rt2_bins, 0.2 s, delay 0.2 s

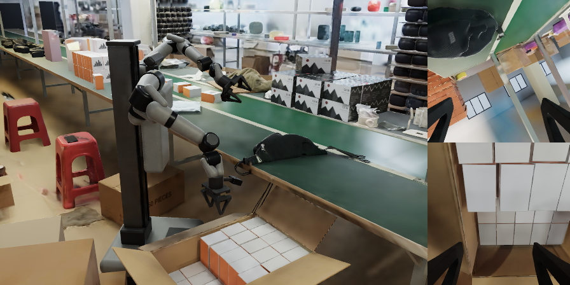R 328 -453 378, 1 -2 -100, 63 -77 3, 68. L 409 45 699, 85 -26 -46, 48 75 45, 88. Camera 455 -1688 1092, -10 93 -34, 99 11 0

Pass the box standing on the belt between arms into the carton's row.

0 127 128 126 128 128 128 62 128 128 128 128 128 128 0
